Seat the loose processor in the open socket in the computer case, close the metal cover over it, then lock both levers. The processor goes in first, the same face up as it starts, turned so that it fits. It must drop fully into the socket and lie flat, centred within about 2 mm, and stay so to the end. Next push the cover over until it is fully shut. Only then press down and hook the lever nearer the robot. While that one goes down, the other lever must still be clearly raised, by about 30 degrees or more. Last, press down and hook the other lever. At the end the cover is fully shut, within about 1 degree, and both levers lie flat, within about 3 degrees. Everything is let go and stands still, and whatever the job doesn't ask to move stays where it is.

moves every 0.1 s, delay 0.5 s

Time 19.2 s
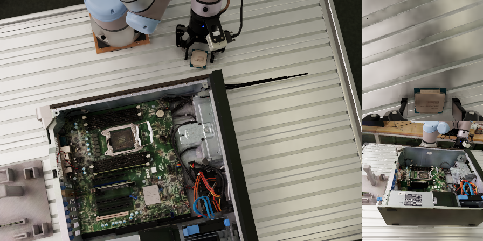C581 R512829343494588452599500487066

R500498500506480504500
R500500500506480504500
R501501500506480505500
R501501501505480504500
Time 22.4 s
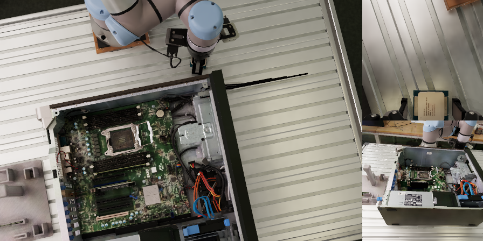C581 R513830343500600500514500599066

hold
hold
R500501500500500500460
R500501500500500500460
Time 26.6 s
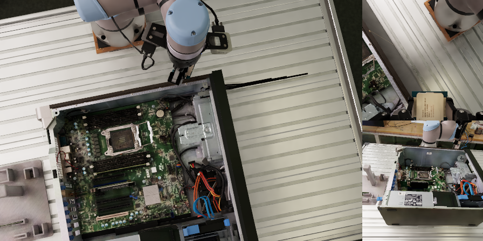C581 R502781325500600500536500593048

R443502468500529500490
R463501482500518500490
R483501492500508500490
R496500498
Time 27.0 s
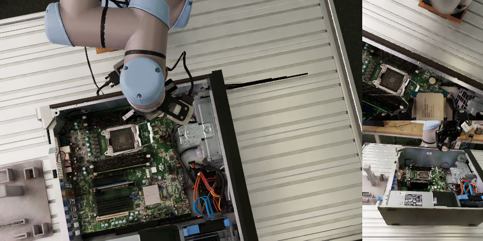C581 R479781296500600500585500552048

hold
hold
hold
R499505498
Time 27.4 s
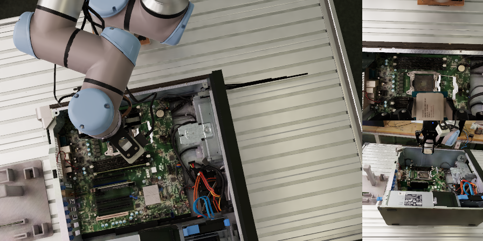C581 R461782286500600500598500522048

R498521494
R496542491
R497561492
R498569497
R501571503
R502563508
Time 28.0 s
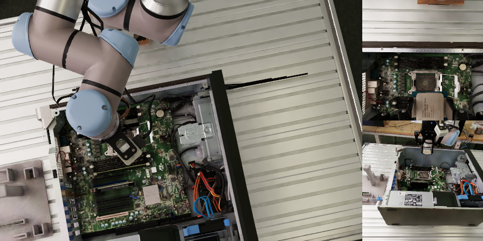C581 R460783285500600500598500520048

R503551510
R503532508
R502515504
R501504501
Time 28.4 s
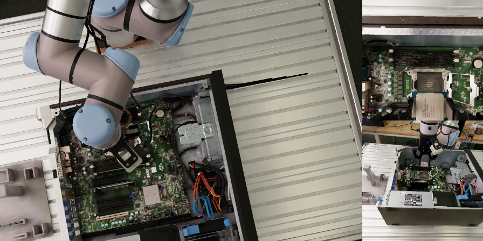C581 R459801282500600500598500520048

hold
hold
hold
R500502501
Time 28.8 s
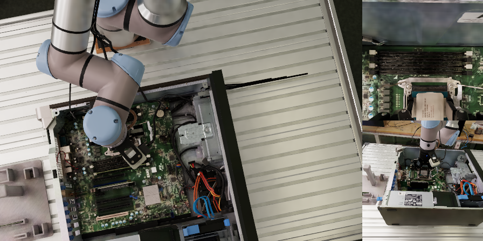C581 R460821285500600500598500520048

R500503501
R500503501
R500503500
R500503500
R499503500
hold
R500502501
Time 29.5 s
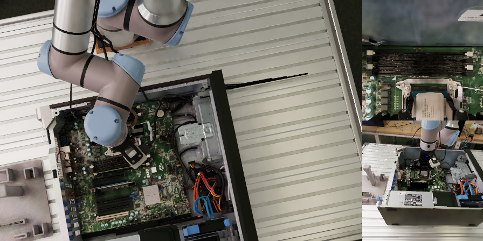C581 R460822285500600500598500520048

R500502500
R500503500
R500503500
R500503500
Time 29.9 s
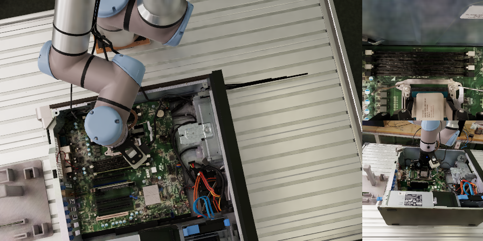C581 R460823285500600500598500520048

R500503500
R500502500
hold
hold
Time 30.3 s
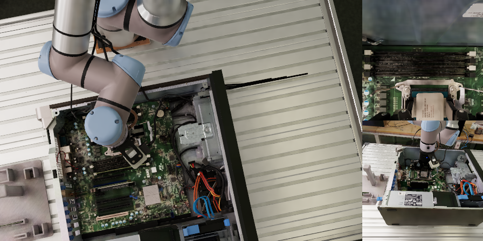C581 R460824285500600500598500520048

hold
hold
R500500500500500500514
R500500500500500500508
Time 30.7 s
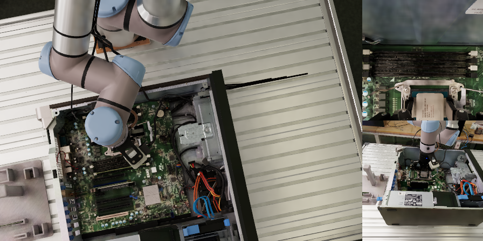C581 R460825285500600500598500520048

R500500500500500500508
hold
hold
hold
hold
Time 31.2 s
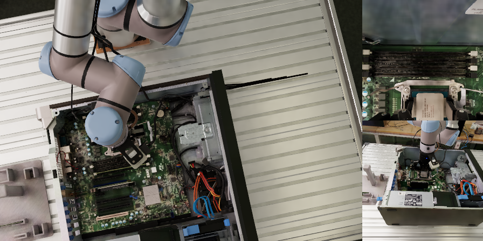C581 R460825285500600500598500520051

hold
hold
hold
hold
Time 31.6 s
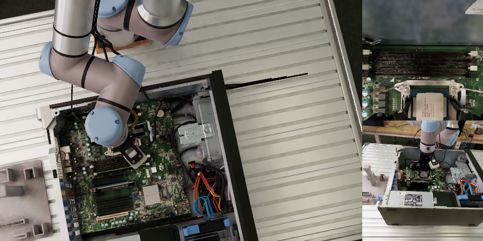C581 R460825285500600500598500520056

hold
R500496500
R500491500
R502483500500500500460
R504479500500500500460
R513473501500500500460
R520469503499500500462
R527469504499500500479
R528472505499500500485
R519484502
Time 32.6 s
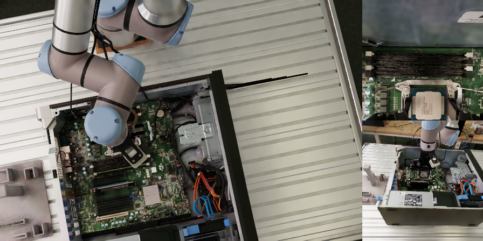C581 R461821286500600500598500520047

R508493500
R500500499
hold
hold
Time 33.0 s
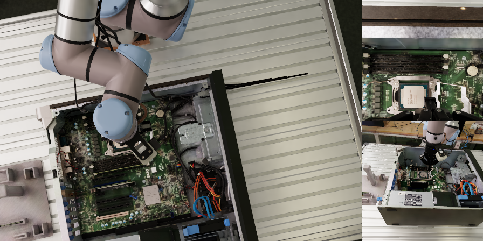C581 R468811287500600500598500520001

R505499501
R511499502
R516499503
R511500502
R510500502
R512501502
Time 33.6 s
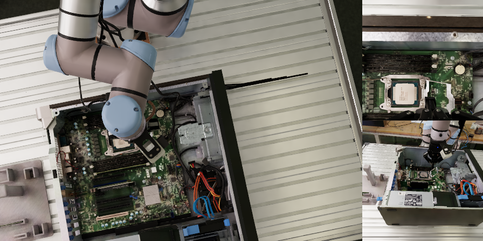C581 R471808288500600500598500520000

R515501503
R515501503
R515501503
R515502503
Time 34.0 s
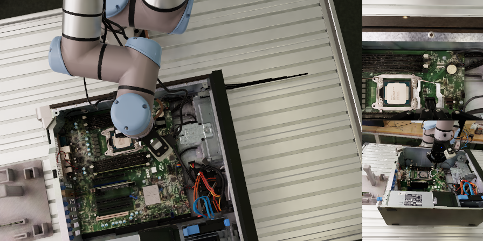C581 R476808288500600499598500520000

R512507502
R510511502
R506511502
R503511502
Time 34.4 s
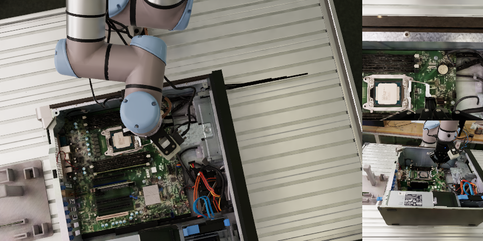C581 R481808290500600500598500520000

R500513501
R499515501
R497514500
R494504500
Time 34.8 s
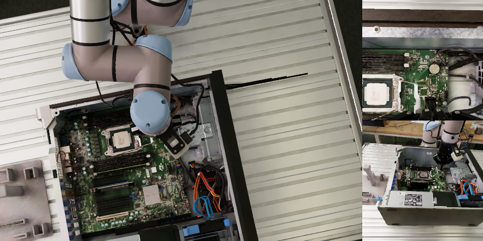C581 R485811290500600499598500520000

R492495499
R490489499
R490489498
R490490498
